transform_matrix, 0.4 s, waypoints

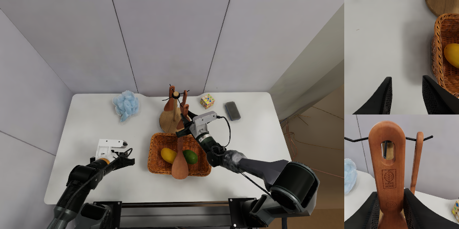R 371 -42 228, 87 43 -24, 44 -90 0, 25. L 209 225 200, 49 -18 -85, -10 -98 15, 34. Camera 20 33 915, 46 -2 -89, -3 -100 1
right matrix: 0.215 0.443 0.870 0.371 0.105 -0.896 0.431 -0.042 0.971 -0.001 -0.239 0.228; gripper: 0.025
left matrix: 0.867 -0.101 0.488 0.209 -0.014 -0.984 -0.179 0.225 0.498 0.148 -0.855 0.200; gripper: 0.034

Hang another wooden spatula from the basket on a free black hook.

right matrix: 0.212 0.427 0.879 0.371 0.102 -0.904 0.414 -0.036 0.972 0.002 -0.236 0.218; gripper: 0.000
